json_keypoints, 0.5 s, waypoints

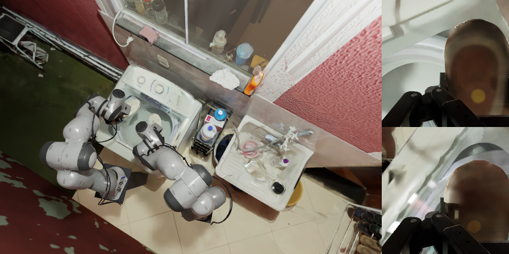R 275 58 422, -15 -13 -98, -34 94 -7, 61. L 388 388 422, -28 32 -91, 69 72 4, 58. Camera 162 -201 1899, 19 4 -98, 21 -98 0
{"right": {"points": [292.7, 72.9, 540.2, 288.8, 19.8, 425.3, 261.4, 95.9, 419.6]}, "left": {"points": [421.2, 349.3, 531.0, 414.4, 415.8, 424.0, 360.6, 359.2, 420.8]}}

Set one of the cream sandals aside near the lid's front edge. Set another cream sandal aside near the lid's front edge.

{"right": {"points": [235.5, 80.8, 533.0, 234.8, 41.5, 417.8, 209.9, 74.3, 414.1]}, "left": {"points": [391.2, 387.0, 527.3, 345.1, 412.4, 417.9, 338.3, 375.5, 418.6]}}
